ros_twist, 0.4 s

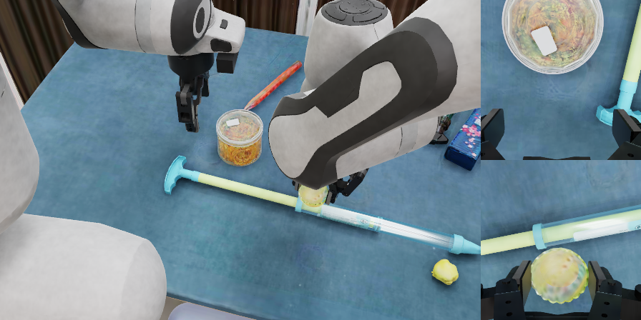R 359 49 99, 2 1 -100, -18 -98 -2, 44. L 456 290 103, 1 -3 -100, -98 -18 0, 85. Camera -111 8 722, 60 21 -77, 33 -94 0

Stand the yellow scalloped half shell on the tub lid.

right_twist: {linear: {x: 0.079, y: 0.119, z: 0.032}, angular: {x: -0.01, y: 0.00, z: -0.47}}
right_gripper: {position: 0.004}
left_twist: {linear: {x: -0.091, y: 0.098, z: -0.001}, angular: {x: 0.03, y: -0.01, z: -0.01}}
left_gripper: {position: 0.085}
